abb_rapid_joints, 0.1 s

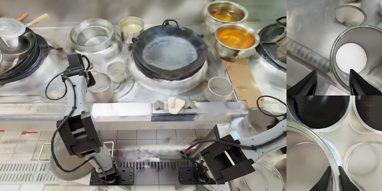R joints -70 74 76 -71 2 10, 86 -470 216, 9 -35 -93, -99 -16 -3, 10. L joints 18 96 88 -49 -6 -10, 407 356 203, 49 26 -83, 49 -87 1, 44. Camera -111 40 859, 56 2 -83, -1 -100 -3
T_ROB_R: MoveAbsJ [-70.4,73.6,75.8,-71.3,2.0,10.4], vmax, fine, tool0;
T_ROB_R: g_MoveTo 10.2;
T_ROB_L: MoveAbsJ [17.7,96.5,88.2,-48.7,-6.0,-10.3], vmax, fine, tool0;
T_ROB_L: g_MoveTo 43.8;

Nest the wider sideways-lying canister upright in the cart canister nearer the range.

T_ROB_R: MoveAbsJ [-70.3,71.7,73.1,-68.3,2.3,10.4], vmax, fine, tool0;
T_ROB_R: g_MoveTo 0.0;
T_ROB_L: g_MoveTo 44.5;
